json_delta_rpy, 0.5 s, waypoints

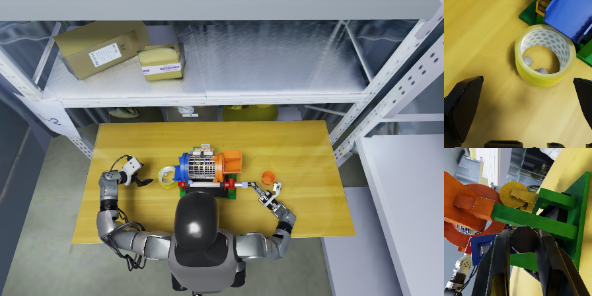R 276 -191 91, 71 70 10, 25 -12 -96, 18. L 312 265 124, 44 -61 -66, -81 -59 0, 80. Camera -82 -38 1116, 46 -2 -89, 0 -100 2

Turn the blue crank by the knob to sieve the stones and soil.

{"right": {"position": {"x": -12.3, "y": 1.8, "z": -4.5}, "rotation": {"roll": 0.3, "pitch": 0.2, "yaw": 0.1}, "grip": 0.00}, "left": {"rotation": {"roll": -0.1, "pitch": 0.0, "yaw": 0.0}}}
